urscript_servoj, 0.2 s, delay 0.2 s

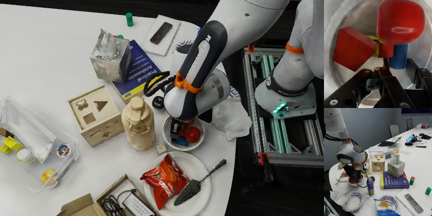R joints 0 14 25 -152 75 168 -41, 367 169 40, 5 34 -94, 17 92 35, 33. Camera 398 478 848, 2 -45 -89, -100 -5 0
servoj([0.0078, 0.2471, 0.4308, -2.6566, 1.3085, 2.9354, -0.7125])
rq_move(160)

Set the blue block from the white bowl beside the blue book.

servoj([0.0059, 0.2493, 0.4348, -2.6537, 1.3119, 2.9430, -0.7151])
rq_move(159)
